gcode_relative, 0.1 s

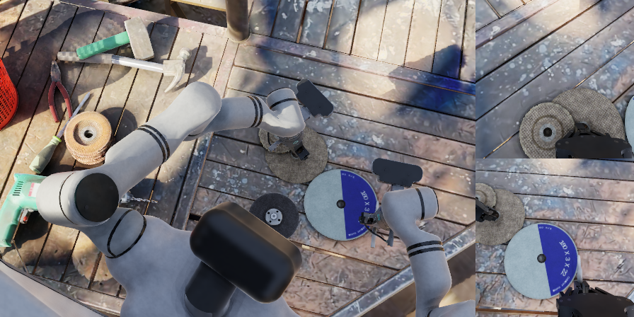R 383 -162 60, 14 7 -99, 42 -91 0, 9. L 447 95 14, 20 -5 -98, -27 -96 -1, 0. Camera -74 -106 1360, 29 21 -93, 58 -81 0

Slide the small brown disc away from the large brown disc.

T1 G91 G1 X1.1 Y17.2 Z-1.7 A0.1 B0.0 C0.2 S0.0
T2 G91 G1 X2.2 Y8.0 Z0.5
